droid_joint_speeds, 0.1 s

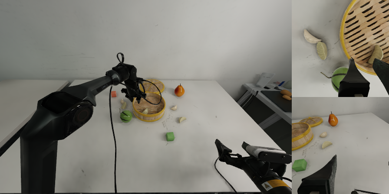R joints -2 0 1 -5 26 9, 171 -313 138, 92 -7 -38, -9 -99 -5, 100. L joints -26 124 -112 0 69 -6, 443 83 111, 18 -8 -98, -35 -94 2, 39. Camera 19 32 529, 74 -2 -68, -1 -100 2

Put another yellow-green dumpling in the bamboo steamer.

[0.00, 0.00, 0.00, 0.00, 0.00, 0.00, 0.00, 0.48, 0.17, 0.02, -0.03, 0.04, 0.25, 0.60]
